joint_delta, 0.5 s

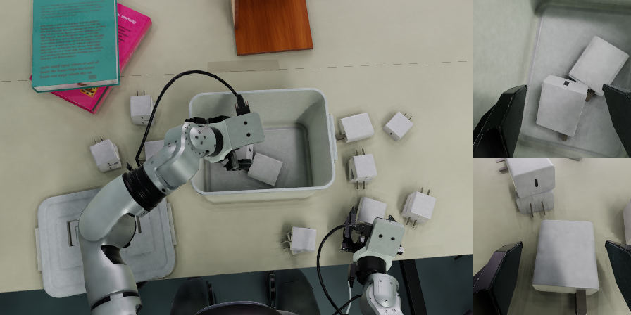R joints 34 -25 -10 -42 40 21 -20, 205 -253 32, 86 -24 -46, -28 -96 -2, 66. L joints -83 29 -54 9 -31 57 -44, 341 -21 87, 20 -55 -81, -98 -18 -11, 62. Camera 78 7 918, 28 -1 -96, -5 -100 0

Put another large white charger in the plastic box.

R470510522573467464529468 L483635549469474443387501
